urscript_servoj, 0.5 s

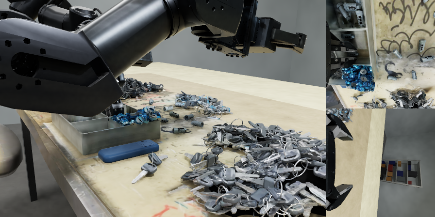R joints -1 -10 0 -118 -7 43 4, 566 -239 194, 95 11 -28, 12 -99 3, 107. L joints -48 38 -89 -110 137 14 54, 279 -23 28, -1 -41 -91, 0 -91 41, 15. Camera 6 -637 226, 54 81 -25, 83 -55 1
servoj([-0.0187, -0.1687, -0.0023, -2.0548, -0.1308, 0.7456, 0.0644]) # right
rq_move(0) # right
servoj([-0.8462, 0.6617, -1.5566, -1.9155, 2.3844, 0.2462, 0.9436]) # left
rq_move(219) # left

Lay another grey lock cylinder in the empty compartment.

servoj([-0.9890, 0.6814, -1.4884, -1.8735, 2.4655, 0.5072, 1.0504]) # left
rq_move(205) # left
